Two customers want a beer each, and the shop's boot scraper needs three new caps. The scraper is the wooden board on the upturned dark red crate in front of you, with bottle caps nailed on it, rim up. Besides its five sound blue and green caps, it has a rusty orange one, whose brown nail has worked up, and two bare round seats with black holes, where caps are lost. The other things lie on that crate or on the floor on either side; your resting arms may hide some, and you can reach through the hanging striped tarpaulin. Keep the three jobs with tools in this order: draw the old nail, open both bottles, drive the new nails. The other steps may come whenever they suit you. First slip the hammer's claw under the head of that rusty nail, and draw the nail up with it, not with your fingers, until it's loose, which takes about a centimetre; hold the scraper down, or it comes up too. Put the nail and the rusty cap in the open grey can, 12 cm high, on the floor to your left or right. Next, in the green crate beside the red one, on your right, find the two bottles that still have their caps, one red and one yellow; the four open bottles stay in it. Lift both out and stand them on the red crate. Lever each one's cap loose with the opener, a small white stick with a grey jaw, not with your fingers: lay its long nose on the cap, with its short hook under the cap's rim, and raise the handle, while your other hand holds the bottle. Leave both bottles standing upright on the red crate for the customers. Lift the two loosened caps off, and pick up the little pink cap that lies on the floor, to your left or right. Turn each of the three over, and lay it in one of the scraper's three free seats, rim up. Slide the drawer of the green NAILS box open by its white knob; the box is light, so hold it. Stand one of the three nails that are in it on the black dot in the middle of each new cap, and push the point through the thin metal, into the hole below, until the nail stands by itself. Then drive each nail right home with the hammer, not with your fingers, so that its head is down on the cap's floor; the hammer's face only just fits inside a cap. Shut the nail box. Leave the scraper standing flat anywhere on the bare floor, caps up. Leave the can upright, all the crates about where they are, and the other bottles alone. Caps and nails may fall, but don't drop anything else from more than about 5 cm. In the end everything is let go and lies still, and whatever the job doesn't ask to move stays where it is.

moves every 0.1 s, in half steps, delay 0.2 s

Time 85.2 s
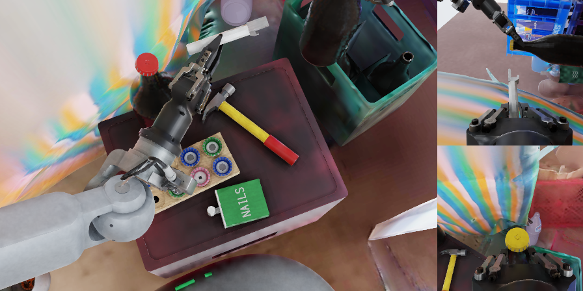C575 R544696370447575541561500579026e631630263 L499692348548490587516599502016e385669247

R418490436502514499490e474436489
R447492458503512497490
R459490470502506499490
R476490489e478458496
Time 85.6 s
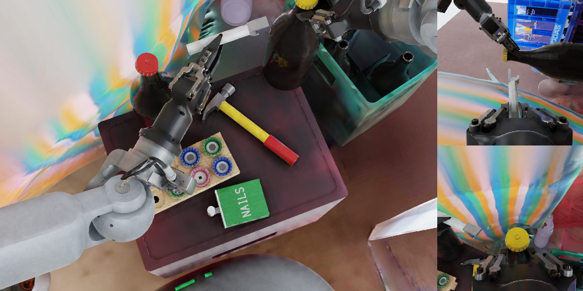C575 R528695358452575545568500573026e628621261 L499692348548490587516599502016e385669247

R487490496e481464495
R499496502
R499496502
R495492503
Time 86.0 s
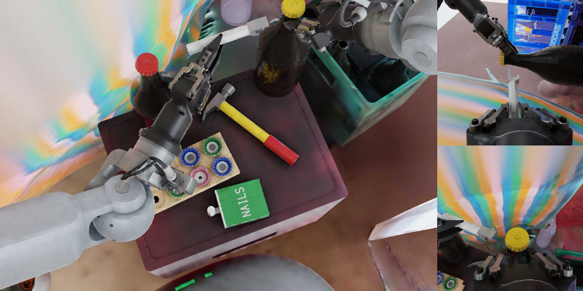C575 R526695356452575546569500572026e625615260 L499692348548490587516599502016e385669247

R495492503
R495492503
R495492503
R495492503
R496492501
R498496501
hold
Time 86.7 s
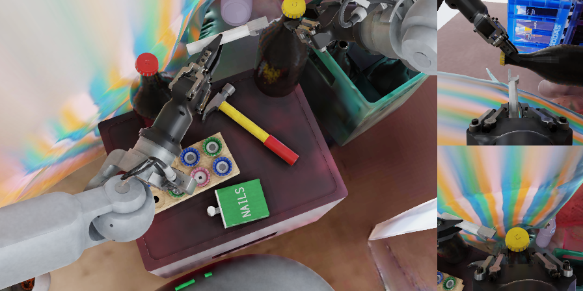C575 R525694356452574547569500572026e625615260 L499692348548490587516599502016e385669247

hold
R501504498
R503510497
R503526497e480468498
R502538499e474462503
R507538496
